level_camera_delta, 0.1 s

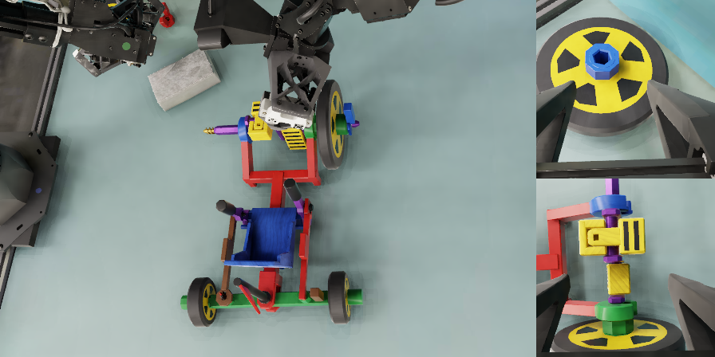R -146 582 350, -47 88 0, 13 7 99, 67. L -442 632 563, -55 51 66, 75 -6 66, 48. Camera 707, -25 89 37, 96 27 0

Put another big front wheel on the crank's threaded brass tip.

R487496498501498503500 L492505499499501505499
